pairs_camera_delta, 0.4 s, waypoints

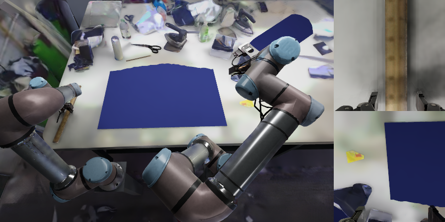R 343 -170 796, 4 0 100, -100 1 4, 87. L -684 -1 1203, 2 48 88, -99 -9 7, 56. Camera 1057, -2 -48 -88

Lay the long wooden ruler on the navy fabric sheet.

L: position x=+1 y=+3 z=+2 grip=-40
